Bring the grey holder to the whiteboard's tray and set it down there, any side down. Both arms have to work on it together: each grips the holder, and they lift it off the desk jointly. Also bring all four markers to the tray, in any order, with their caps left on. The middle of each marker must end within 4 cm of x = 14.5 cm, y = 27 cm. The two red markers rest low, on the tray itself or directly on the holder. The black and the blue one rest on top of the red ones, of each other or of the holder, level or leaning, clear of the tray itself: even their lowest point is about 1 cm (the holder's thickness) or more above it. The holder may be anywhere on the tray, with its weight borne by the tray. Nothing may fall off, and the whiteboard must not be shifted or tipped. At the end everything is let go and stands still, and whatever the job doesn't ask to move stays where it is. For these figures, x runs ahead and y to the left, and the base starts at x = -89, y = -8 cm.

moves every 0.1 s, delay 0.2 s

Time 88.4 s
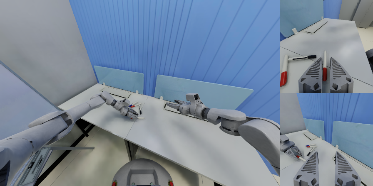C536 R568609370465546581592501539074e609595225 L502656371574567498498499400032e417564298 E500536

L501509500
L501508500
L501507500e503495505
L500507500e503494505
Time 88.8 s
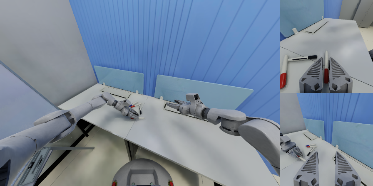C536 R568609370465546581592501539074e609595225 L503659373575567499498500400028e419564300 E500536

L498501505
L499501503
L501502501
L500503501
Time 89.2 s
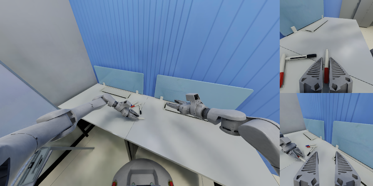C536 R568609370465546581592501539074e609595225 L503661372574567499498500400028e421563302 E500536

L500502500501500500495
L500500500500500500495
L500500499500500500492e500496502
L500500499500500500492
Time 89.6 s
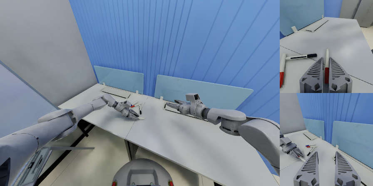C536 R568609370465546581592501539074e609595225 L503662373574567499498501400023e421563302 E500536

L499498502501501501492
L501499500500501500493
L501500499500500500495
L499501500500500500495
